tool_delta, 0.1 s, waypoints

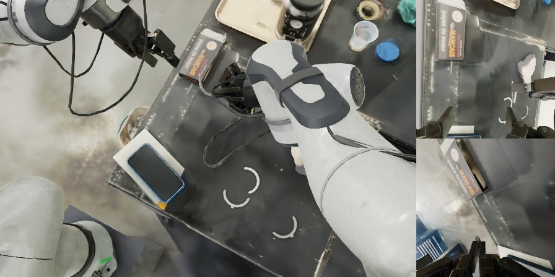R 25 849 344, -64 73 25, 39 59 -71, 7. L -99 801 397, 55 80 -23, 75 -60 -29, 71. Camera 1009, 0 97 26, 100 0 0

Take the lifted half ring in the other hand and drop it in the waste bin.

R500499500500500499498 L496555539483500502501
